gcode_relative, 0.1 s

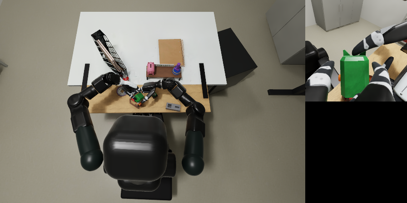R 375 64 178, -58 69 -43, 70 69 16, 60, tips 11 27 210, 16 101 204, -3 55 138, -25 64 135, -47 75 136. L 383 62 163, -67 -71 -20, 62 -39 -68, 61, tips 5 34 182, 15 144 186, 25 88 133, 47 96 126, 69 107 120. Camera 31 -35 1120, 32 0 -95, 4 -100 1

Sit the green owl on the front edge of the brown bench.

T1 G91 G1 X0.4 Y-5.3 Z13.5 A0.0 B0.3 C0.0 S66.7
T2 G91 G1 X-1.3 Y0.5 Z-0.9 A0.1 B0.0 C-0.2 S14.5
